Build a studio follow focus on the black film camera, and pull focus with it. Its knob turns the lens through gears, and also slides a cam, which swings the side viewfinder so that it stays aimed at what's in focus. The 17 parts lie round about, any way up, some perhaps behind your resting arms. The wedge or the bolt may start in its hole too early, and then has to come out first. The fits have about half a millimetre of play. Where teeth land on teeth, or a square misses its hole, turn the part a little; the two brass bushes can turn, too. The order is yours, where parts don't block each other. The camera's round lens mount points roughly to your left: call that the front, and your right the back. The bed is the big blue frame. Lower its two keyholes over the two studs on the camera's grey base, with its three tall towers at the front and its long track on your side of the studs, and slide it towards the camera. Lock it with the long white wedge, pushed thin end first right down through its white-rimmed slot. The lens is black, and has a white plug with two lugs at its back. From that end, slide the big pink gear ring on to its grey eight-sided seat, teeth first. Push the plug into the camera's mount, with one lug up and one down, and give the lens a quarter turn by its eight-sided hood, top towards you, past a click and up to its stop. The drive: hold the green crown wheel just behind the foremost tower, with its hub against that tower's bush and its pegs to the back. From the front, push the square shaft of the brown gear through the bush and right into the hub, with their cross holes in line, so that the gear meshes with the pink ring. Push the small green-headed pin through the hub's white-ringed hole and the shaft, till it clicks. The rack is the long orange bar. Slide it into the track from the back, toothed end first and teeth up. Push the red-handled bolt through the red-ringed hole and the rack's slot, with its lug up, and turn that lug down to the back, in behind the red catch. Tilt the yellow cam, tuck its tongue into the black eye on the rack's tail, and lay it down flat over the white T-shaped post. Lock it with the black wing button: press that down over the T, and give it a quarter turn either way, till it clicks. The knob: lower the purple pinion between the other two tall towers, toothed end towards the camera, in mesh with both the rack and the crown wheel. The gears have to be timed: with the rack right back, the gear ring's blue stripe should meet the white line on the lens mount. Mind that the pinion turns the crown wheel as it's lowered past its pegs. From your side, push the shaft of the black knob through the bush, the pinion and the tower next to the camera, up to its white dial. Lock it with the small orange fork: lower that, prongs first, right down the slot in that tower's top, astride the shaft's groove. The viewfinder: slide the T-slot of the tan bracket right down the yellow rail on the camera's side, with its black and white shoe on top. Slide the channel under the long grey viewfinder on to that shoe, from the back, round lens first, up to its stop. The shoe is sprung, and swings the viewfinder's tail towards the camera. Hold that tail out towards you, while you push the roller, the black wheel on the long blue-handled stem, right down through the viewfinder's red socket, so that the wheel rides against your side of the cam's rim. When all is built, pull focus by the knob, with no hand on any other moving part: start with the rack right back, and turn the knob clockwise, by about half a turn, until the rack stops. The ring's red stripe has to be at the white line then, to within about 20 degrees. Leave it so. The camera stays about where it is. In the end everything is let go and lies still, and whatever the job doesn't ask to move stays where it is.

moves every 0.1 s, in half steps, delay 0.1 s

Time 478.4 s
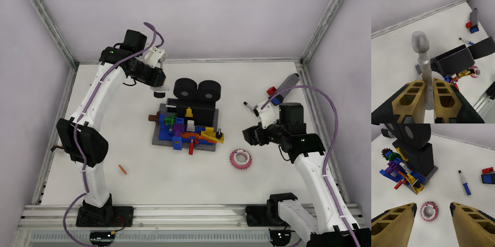C561 R560698356465575556588506547058 L476688394545582536583477449009

R528454489511478498500 L491456398468498480492
R534460490506482498500 L491458394465498480492
R551456493506488498500 L490456382461498477492
R533458493507488500500 L490462397465498480492
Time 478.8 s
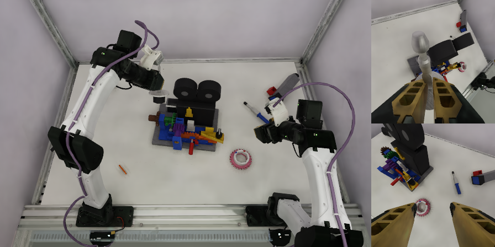C561 R569694356465575556586503550058 L477681384551581530581467452009

R513466491501496502500 L490462399466498481492
R502474489495506503500 L491466401466498481492
R507476493489518505500 L490466397464498481492
R514478496485526503500 L490462392464498481492
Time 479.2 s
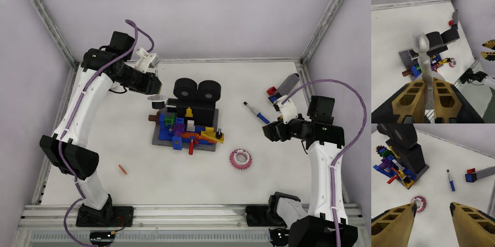C561 R574692356467577555587502549058 L477676374557579524578457455009

R485480488483526499509 L490454385463496479492
R463482479483522499509 L491454384463496476492
R449482473484518498505 L492456388464496478492
R469478477490520499500 L493464405466496481492
